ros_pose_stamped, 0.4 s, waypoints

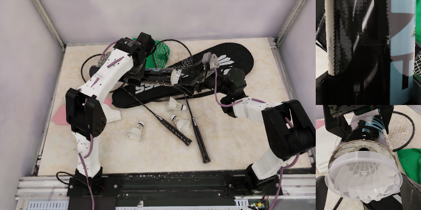R 352 -36 236, 32 94 13, 95 -32 -2, 65. L 413 141 171, 37 31 -88, 93 -22 31, 63. Camera -158 20 953, 48 3 -88, 0 -100 -4
right_pose: {position: {x: 0.3521, y: -0.0358, z: 0.2362}, orientation: {x: -0.541, y: -0.379, z: -0.604, w: 0.445}}
right_gripper: {position: 0.0647}
left_pose: {position: {x: 0.4128, y: 0.1409, z: 0.1713}, orientation: {x: -0.739, y: -0.626, z: -0.249, w: 0.000}}
left_gripper: {position: 0.0629}

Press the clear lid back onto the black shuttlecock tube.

right_pose: {position: {x: 0.3496, y: -0.0336, z: 0.2082}, orientation: {x: -0.612, y: -0.399, z: -0.538, w: 0.421}}
right_gripper: {position: 0.0500}
left_pose: {position: {x: 0.4130, y: 0.1413, z: 0.1711}, orientation: {x: -0.739, y: -0.626, z: -0.248, w: 0.000}}
left_gripper: {position: 0.0225}
